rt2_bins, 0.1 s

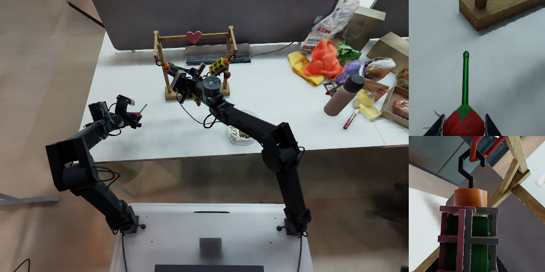R 517 127 262, 70 72 3, 53 -54 65, 38. L 439 328 85, 69 -41 -60, -44 -89 11, 30. Camera -95 13 865, 48 2 -87, 1 -100 -1

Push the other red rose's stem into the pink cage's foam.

0 128 128 128 128 128 128 255 129 121 134 117 121 121 176
